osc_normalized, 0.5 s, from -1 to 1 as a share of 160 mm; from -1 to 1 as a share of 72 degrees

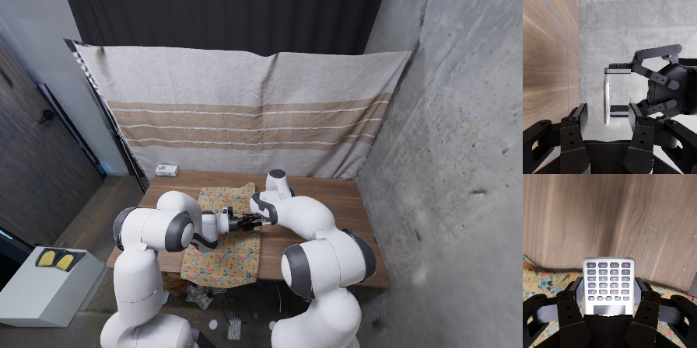R 528 -131 201, -1 0 -100, -98 -20 1, 53. L 506 -65 192, 18 -98 -1, 0 -1 100, 46. Camera -93 -70 1160, 70 0 -72, 4 -100 3

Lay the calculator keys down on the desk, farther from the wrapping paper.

[0.002, 0.000, 0.001, 0.001, -0.002, 0.000, 0.68, 0.021, -0.082, 0.000, -0.003, 0.000, 0.004, -0.10]
